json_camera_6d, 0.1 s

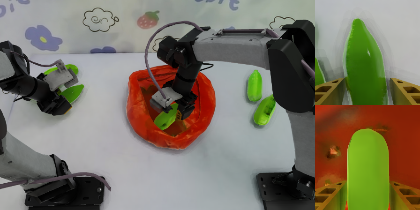R 45 25 685, -26 78 57, -72 -55 43, 47. L -301 -18 693, 27 22 94, 63 69 -34, 54. Camera 644, 3 -46 -89
{"right": {"position": [0.045, 0.025, 0.685], "rotation": [-0.648, 0.294, -0.702, -0.715, -0.552, 0.429], "gripper": 0.047}, "left": {"position": [-0.301, -0.018, 0.693], "rotation": [0.726, -0.686, -0.045, 0.634, 0.694, -0.342], "gripper": 0.054}}

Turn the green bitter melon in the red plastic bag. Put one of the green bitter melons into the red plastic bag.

{"right": {"position": [0.051, 0.018, 0.670], "rotation": [-0.740, 0.217, -0.637, -0.598, -0.645, 0.476], "gripper": 0.036}, "left": {"position": [-0.300, -0.015, 0.697], "rotation": [0.723, -0.689, -0.043, 0.633, 0.687, -0.357], "gripper": 0.054}}
